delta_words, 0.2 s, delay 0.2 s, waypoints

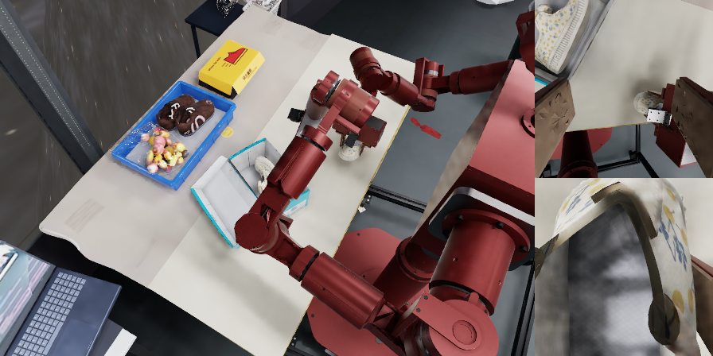R 260 987 727, 1 100 0, -85 1 53, 59. L 96 758 612, -2 92 40, 38 -37 85, 54. Camera 1062, 0 85 53, 100 1 0

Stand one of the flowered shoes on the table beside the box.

R left 1 down 11 near 1 tipaway 0 close 41 L right 2 down 7 near 1 tipnear 1 close 1
